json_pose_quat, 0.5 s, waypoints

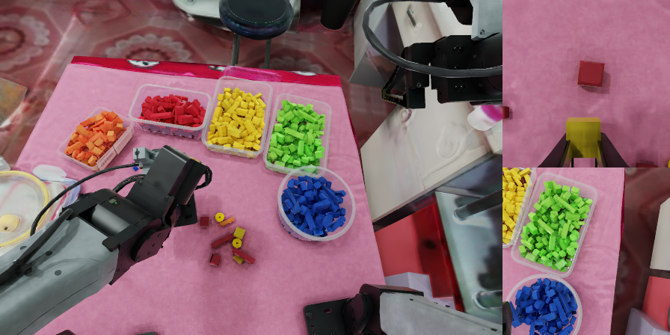R 280 -277 313, 48 -1 -88, -1 -100 0, 98. L 253 96 61, 48 -1 -88, 5 -100 3, 17. Camera 66 12 560, 43 -15 -89, -14 -99 9
{"right": {"position": [0.280, -0.277, 0.313], "rotation": [0.002, 0.969, -0.007, 0.249], "gripper": 0.098}, "left": {"position": [0.253, 0.096, 0.061], "rotation": [0.009, 0.969, 0.026, 0.247], "gripper": 0.017}}

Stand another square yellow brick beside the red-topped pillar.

{"right": {"rotation": [0.002, 0.968, -0.007, 0.249]}, "left": {"position": [0.245, 0.097, 0.035], "rotation": [0.011, 0.976, -0.038, 0.214], "gripper": 0.011}}
